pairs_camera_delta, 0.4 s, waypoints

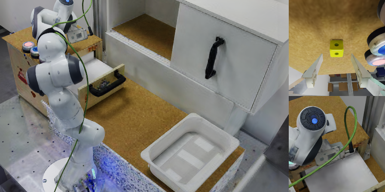R -488 -315 1812, -36 38 85, -78 37 -50, 64. Camera 1267, 6 -75 -66

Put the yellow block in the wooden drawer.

position x=-21 y=+15 z=+41 rotation rx=-0.2 ry=-0.2 rz=+0.0 grip=+1
